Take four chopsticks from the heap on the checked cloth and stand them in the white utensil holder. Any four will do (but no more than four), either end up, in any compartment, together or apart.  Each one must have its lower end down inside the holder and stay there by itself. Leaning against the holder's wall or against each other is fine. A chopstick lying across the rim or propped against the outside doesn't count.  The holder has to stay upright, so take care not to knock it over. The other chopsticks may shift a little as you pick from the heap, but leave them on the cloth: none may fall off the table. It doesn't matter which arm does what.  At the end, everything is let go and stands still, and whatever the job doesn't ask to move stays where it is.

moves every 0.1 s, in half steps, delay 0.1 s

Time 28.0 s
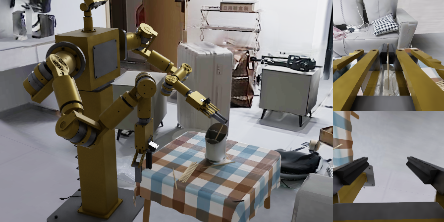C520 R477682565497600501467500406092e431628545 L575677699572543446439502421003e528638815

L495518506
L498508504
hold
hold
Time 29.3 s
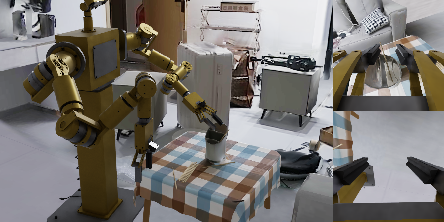C520 R477682565497600501467500406092e431628545 L566684699561551440423522440042e530635820

L473524482540546487500
L478522478539546486500
L479522471537546485500
L477526470539546486500
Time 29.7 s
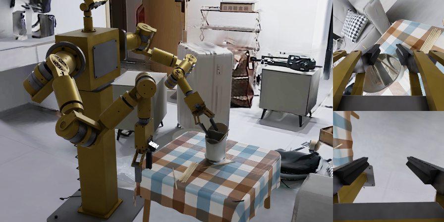C520 R477682565497600501467500406092e431628545 L559692696544565438411543482042e536624819

L477528466539546486500
L477526461537546485500e517440421
L477530461539548486500e507440410
L472534461538546488500
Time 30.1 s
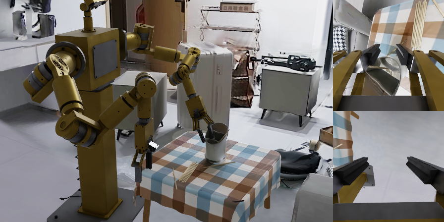C520 R477682565497600501467500406092e431628545 L553701691530580448418550529042e540610804

L478530464539546486500
L478532464539548486500
L483528462537548485500
L483530467539548486500
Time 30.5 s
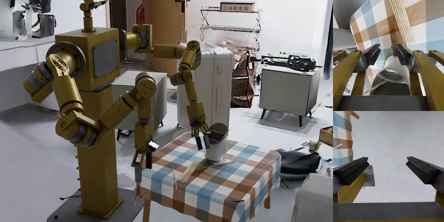C520 R477682565497600501467500406092e431628545 L548709686522590462437543565042e538598784

L486528470539546486500
L487528473539546486500
L483526480535540488500
L483522485530534490500
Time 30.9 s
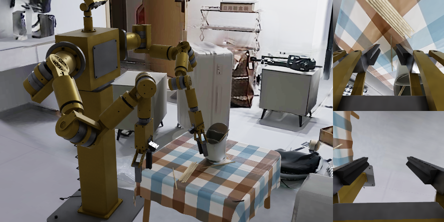C520 R477682565497600501467500406092e431628545 L547716681523596485475520595042e522596758

L490528488516520495500
L492538489505508498500
L494534499504504500500
L497526501
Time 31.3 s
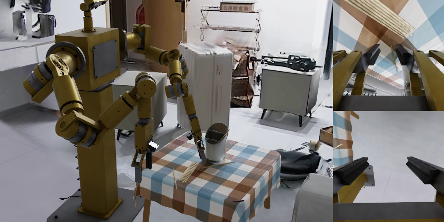C520 R477682565497600501467500406092e431628545 L546722680525597493489510599042e511604748

L496516498
L498506499
Le506504505
Le508504506
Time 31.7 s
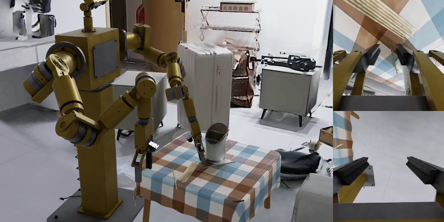C520 R477682565497600501467500406092e431628545 L546724680525597494489509599042e508607747

hold
hold
hold
L504504502500500500472
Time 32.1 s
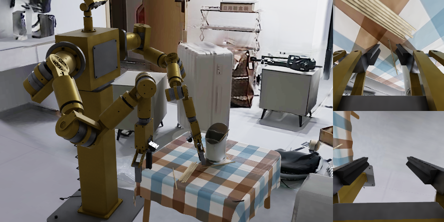C520 R477682565497600501467500406092e431628545 L546725680525597494489509599042e508608747

L504512504500500500472
L504516504500500500482
L504520502
L500520500
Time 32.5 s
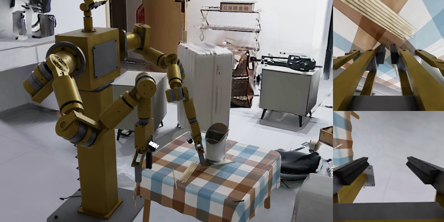C520 R477682565497600501467500406092e431628545 L547727680525597494489509599013e507610747

L498520499
L498520499
L500520500
L497512501e495512502
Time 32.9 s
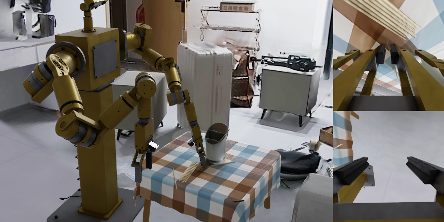C520 R477682565497600501467500406092e431628545 L548731680525597494489509599013e504614746

L496504500e506500505
Le509498505
Le511498505
Le512500508
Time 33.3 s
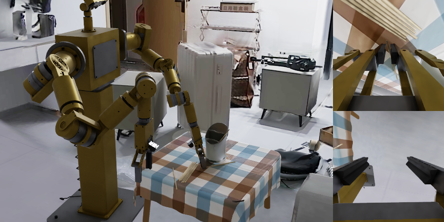C520 R477682565497600501467500406092e431628545 L548732680525597494489509599013e502616745

Le512500508
Le513498506
Le513498506
Le512498508
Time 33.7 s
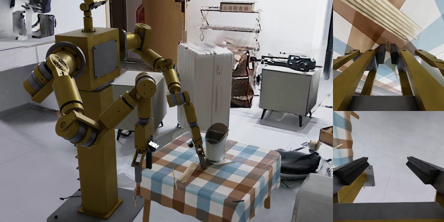C520 R477682565497600501467500406092e431628545 L548732680525597494489509599013e502616745

Le512500508
Le511496505
L498502499e509496505
L502502501500500500487e509498505
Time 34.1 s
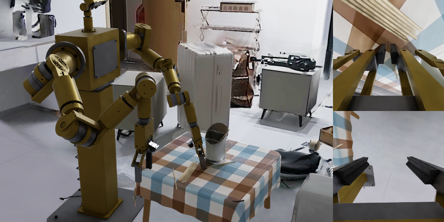C520 R477682565497600501467500406092e431628545 L547732680525597494489509599013e501616745

L502502501500500500487e509498505
L502500501500500500494e511498505
L499498497e520492510
Le520490510
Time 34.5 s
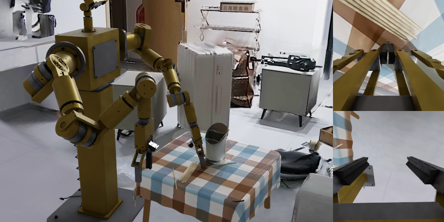C520 R477682565497600501467500406092e431628545 L547732680525597494490509599003e502615745

hold
hold
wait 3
L500496500
L500492500
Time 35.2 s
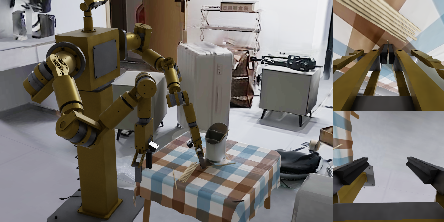C520 R477682565497600501467500406092e431628545 L547732680524597494490509599003e503614745

L493488501
L486484502502504501498
L471484503504510502498
L456490503503512504498
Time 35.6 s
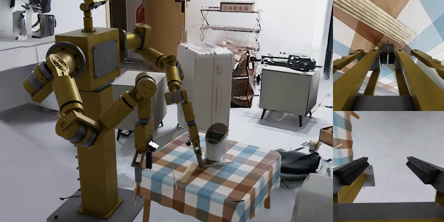C520 R477682565497600501467500406092e431628545 L543730681523597494492508599003e506611746

L445494506504516504498
L437496509507516504498
L440500508507512504498
L444502505505508503498e496506498
